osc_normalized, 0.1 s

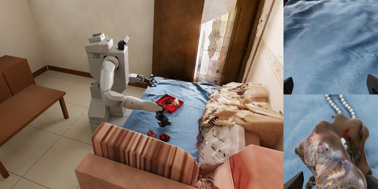R 566 -434 66, 23 23 -95, 71 -71 -1, 71. L 445 244 73, 94 0 -34, -1 -100 -2, 89. Base. Camera 550 -1787 1302, -11 82 -56, 99 14 0

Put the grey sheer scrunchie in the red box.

[-0.001, -0.003, 0.007, -0.007, 0.006, -0.008, -0.45, 0.000, 0.000, 0.000, 0.000, 0.000, 0.000, -0.99, 0.000, 0.000, 0.000]
